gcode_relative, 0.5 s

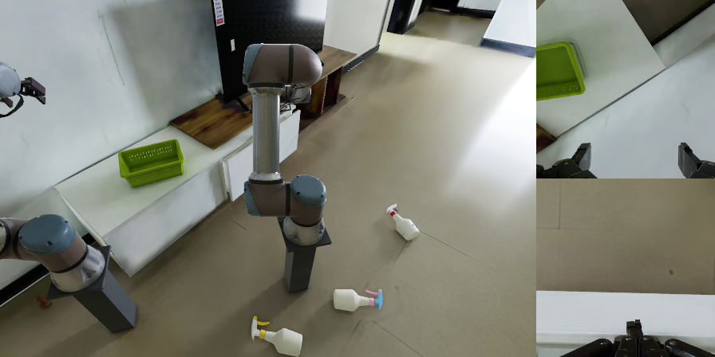R 648 -400 426, 1 0 -100, -63 78 0, 1. L 373 447 846, 49 1 -87, -1 100 1, 88. Camera -603 -117 1314, 70 -16 -69, -22 -98 0

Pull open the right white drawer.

T1 G91 G1 X-6.5 Y-4.9 Z0.0 A0.0 B0.0 C0.0 S0.3
